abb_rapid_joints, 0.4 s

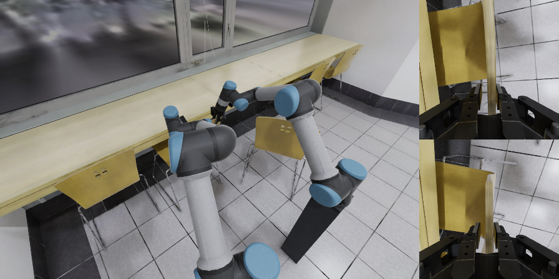R joints -184 -45 75 -131 -77 77, 801 -172 70, 22 21 -95, -96 -14 -25, 20. L joints -200 -44 75 -137 -96 77, 796 130 62, 23 -19 -96, -96 11 -25, 20. Camera -70 564 941, 58 -46 -68, -62 -78 0
T_ROB_R: MoveAbsJ [-184.3,-45.3,74.5,-131.4,-76.9,77.1], vmax, fine, tool0;
T_ROB_R: g_MoveTo 20.2;
T_ROB_L: MoveAbsJ [-199.9,-44.2,74.8,-137.0,-95.7,76.8], vmax, fine, tool0;
T_ROB_L: g_MoveTo 20.2;

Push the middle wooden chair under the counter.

T_ROB_R: MoveAbsJ [-183.3,-41.6,67.7,-128.7,-77.3,78.8], vmax, fine, tool0;
T_ROB_R: g_MoveTo 20.1;
T_ROB_L: MoveAbsJ [-198.0,-39.9,67.0,-133.3,-96.8,79.5], vmax, fine, tool0;
T_ROB_L: g_MoveTo 20.1;
